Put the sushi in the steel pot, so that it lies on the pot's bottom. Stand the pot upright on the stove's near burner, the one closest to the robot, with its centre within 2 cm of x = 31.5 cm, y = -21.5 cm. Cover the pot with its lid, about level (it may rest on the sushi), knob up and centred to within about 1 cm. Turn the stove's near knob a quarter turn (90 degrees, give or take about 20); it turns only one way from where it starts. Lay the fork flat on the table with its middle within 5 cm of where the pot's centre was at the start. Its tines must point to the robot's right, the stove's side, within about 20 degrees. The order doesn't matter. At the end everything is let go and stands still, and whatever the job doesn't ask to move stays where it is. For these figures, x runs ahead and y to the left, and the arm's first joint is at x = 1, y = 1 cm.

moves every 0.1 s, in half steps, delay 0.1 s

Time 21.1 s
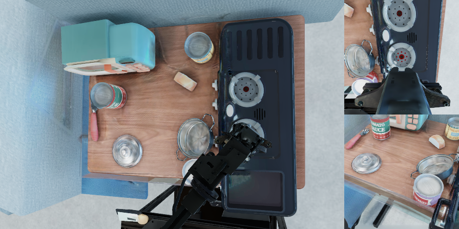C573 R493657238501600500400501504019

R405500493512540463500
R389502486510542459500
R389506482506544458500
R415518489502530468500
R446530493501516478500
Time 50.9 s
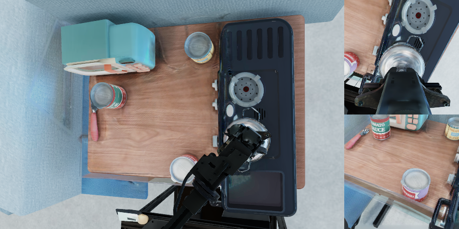C573 R494659237500600499408500462016

R504498498
R504496498
R504496498
R504498498
R504498498
R504498498
R504498498
R504496498
R504496498
R504498498
R504496498
R504504500
R504510498
R504514496
R504514498
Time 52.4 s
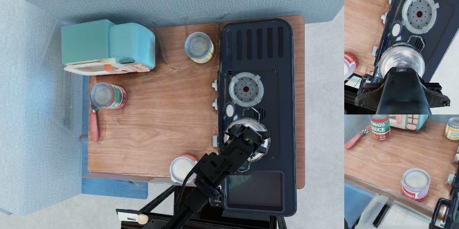C573 R494660237501600499407500462016

R502508498500498500515
R502502498500498500515
R504500498500500500511
hold
R504498498
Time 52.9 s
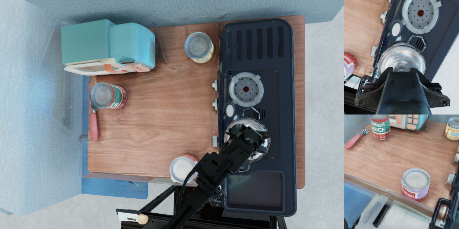C573 R494662237501600499408500462029

R504498498
R504498498
R502476498
R502452498
R472440506
R447434513502502496500
R411460513504506496521
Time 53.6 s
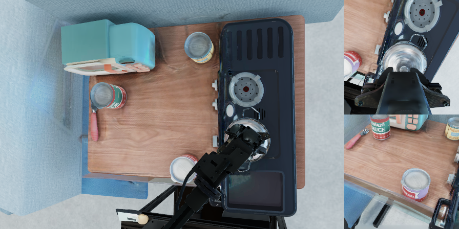C573 R492658237498600497407497464029

R377486515506504496521
R360504510504502498510
R358506510504504498500
R360504510504506498500
R362506508504504500500
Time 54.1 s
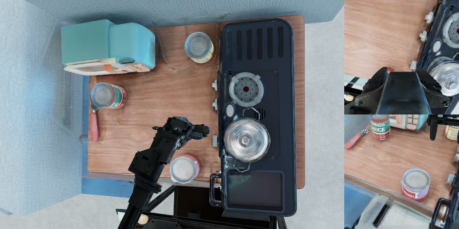C573 R458658241498600498403498475049

R362508506504504500500
R362508506504504498500
R360510508504502498500
R360514510502504500500
R360518510502504500500
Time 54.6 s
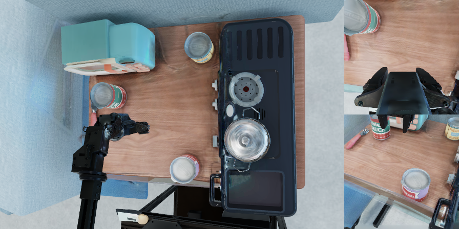C573 R427661242497600500401497485049

R362522510502504498500
R368524505498504498500
R374526505498502498500
R412542503500500498500
R448556501502498498500
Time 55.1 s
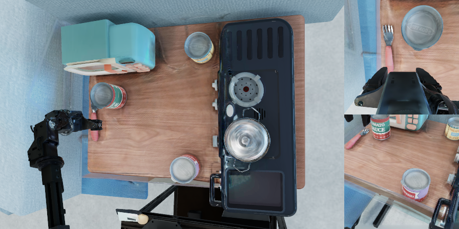C573 R395667244496600500400496493049

R480554501500500498500
R500546500498502498500
R504526498
R502510498
hold
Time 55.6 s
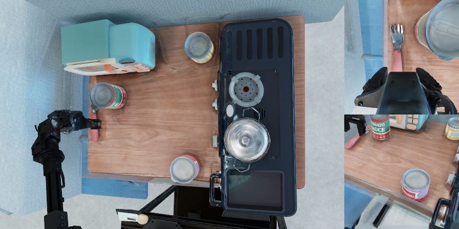C573 R390677244496600500400496493049

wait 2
R502504494502500502500
R503510486
R503526484
R501534490500502500500
R500532494
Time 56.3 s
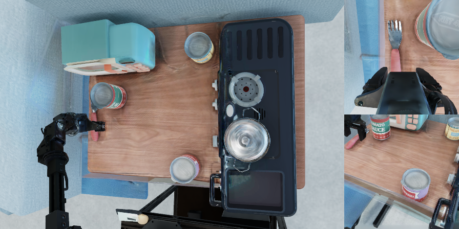C573 R391681243496600501400496494049

R500532496498498498500
R500520496498498498460
R500506496498498500460
R500500498500498500465
R500502498500500500479
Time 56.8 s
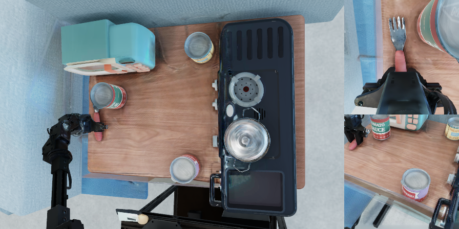C573 R390686242496600500400496494022

R500502498500500500479
R500502498500498500479
R500478498
R500454500
R500422500
R500396500
R498376508508500504490
